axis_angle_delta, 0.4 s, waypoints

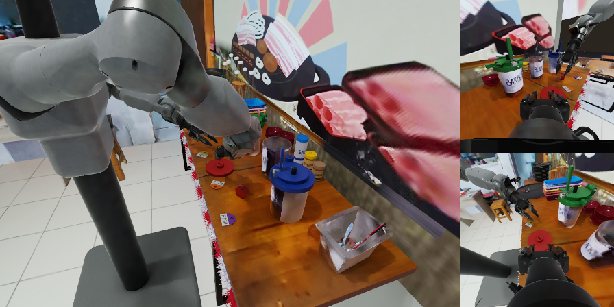R 462 -48 97, 0 69 -73, 99 -11 -10, 45. L 455 115 84, 58 -73 -37, -78 -63 1, 38. Camera 266 -771 590, 25 81 -53, 96 -29 -1

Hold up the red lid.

right position: -0.2 1.6 -1.0; rotation: -0.46 -0.69 0.56 7.7; gripper: 4.6
left position: 0.0 2.4 -0.4; rotation: 0.09 0.44 0.89 1.0; gripper: 3.9
